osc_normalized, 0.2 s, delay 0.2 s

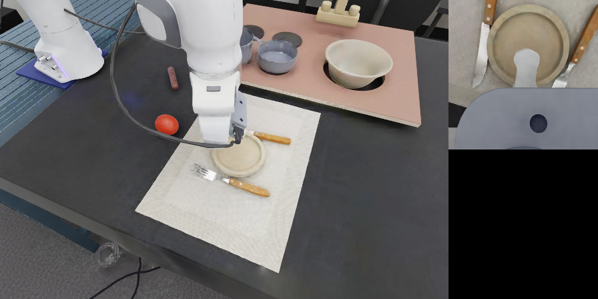R 564 -147 95, 2 1 -100, 36 -93 0, 34. Camera 713 -467 499, -24 54 -81, 92 38 -1

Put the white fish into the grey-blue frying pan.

[0.020, 0.113, 0.021, 0.000, 0.000, 0.000, 1.00]
